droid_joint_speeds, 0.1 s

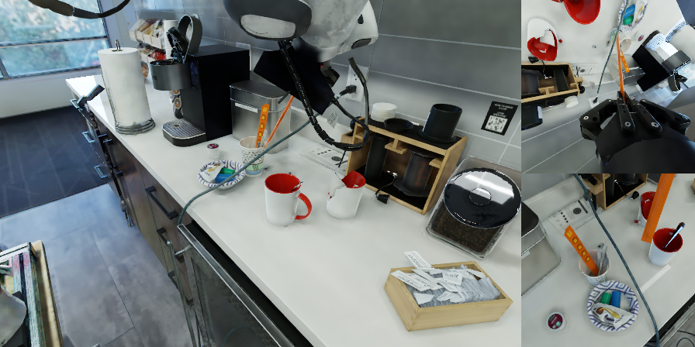R joints -18 18 -11 -86 59 107 -63, 713 -150 347, 51 62 -60, -44 79 44, 7. Camera 249 -593 507, 52 66 -54, 79 -61 0

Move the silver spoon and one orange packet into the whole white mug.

[-0.12, -0.05, -0.07, -0.08, 0.01, 0.04, -0.01, 1.00]
